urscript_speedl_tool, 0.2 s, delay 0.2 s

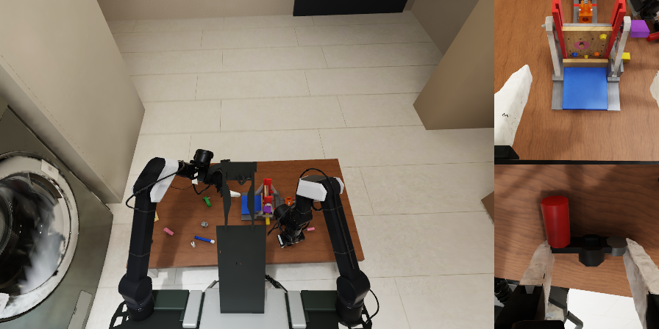R 155 1158 391, 0 100 0, 96 0 29, 55. L -57 960 572, 89 46 1, 1 0 -100, 100. Camera 1455, -2 82 57, 100 2 0

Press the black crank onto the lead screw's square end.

speedl(in_tool([-0.001, -0.001, -0.076, 0.03, 0.00, 0.04]), a=5) # right
rq_move(221) # right
speedl(in_tool([0.000, 0.000, 0.000, 0.00, 0.00, 0.00]), a=5) # left
rq_move(0) # left
